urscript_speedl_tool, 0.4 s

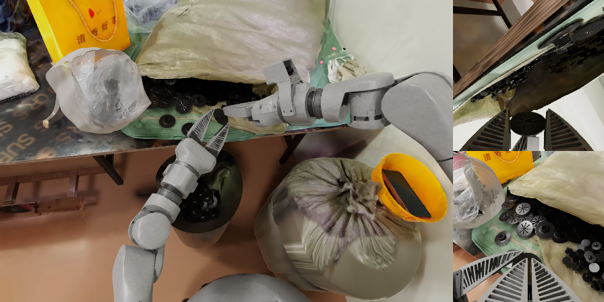R 53 492 399, -64 65 40, 70 29 65, 2. L 28 529 393, 42 3 91, -77 -51 38, 48. Camera 601, 9 87 48, 100 -10 0

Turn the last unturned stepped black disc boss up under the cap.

speedl(in_tool([-0.009, 0.055, -0.080, -0.01, 0.00, 0.00]), a=5) # right
rq_move(240) # right
speedl(in_tool([0.050, -0.003, -0.007, -0.01, 0.09, -0.47]), a=5) # left
rq_move(183) # left
